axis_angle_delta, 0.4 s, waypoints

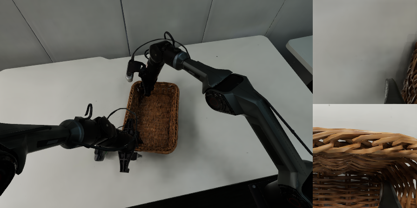R 489 0 43, 14 28 -95, 96 -27 6, 39. L 220 64 51, 4 -39 -92, 95 -27 15, 39. Camera 2 44 663, 53 -10 -84, -19 -98 0

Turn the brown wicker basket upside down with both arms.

right position: -0.1 -0.5 -0.8; rotation: -0.91 0.37 -0.20 1.8; gripper: 0.0
left position: 0.0 0.5 -0.7; rotation: 0.87 -0.39 -0.29 0.6; gripper: 0.0
